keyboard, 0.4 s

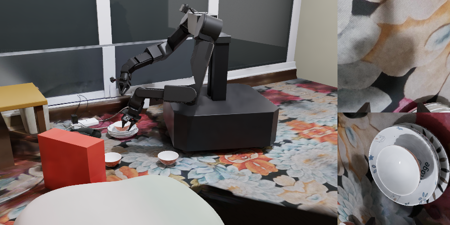R -310 650 2153, -18 80 -57, 24 59 77, 27. L -236 730 1757, -38 92 9, -88 -39 25, 34. Base. Camera 890, 0 34 94, 100 0 0

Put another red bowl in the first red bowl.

L> d2 r11 s99 q10 j2 z2
